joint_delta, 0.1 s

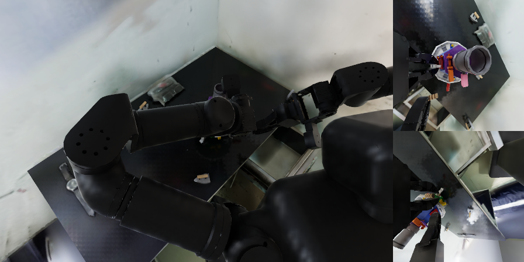R joints 56 -132 -58 -135 7 -1 33, 345 21 132, 21 59 -78, -7 81 59, 13. L joints 48 125 57 -142 162 7 68, 379 129 136, 45 -5 -89, -9 -100 1, 8. Camera -29 326 767, 54 -12 -83, -21 -98 1

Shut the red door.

R500500500500500500500487 L489456495518475602449497
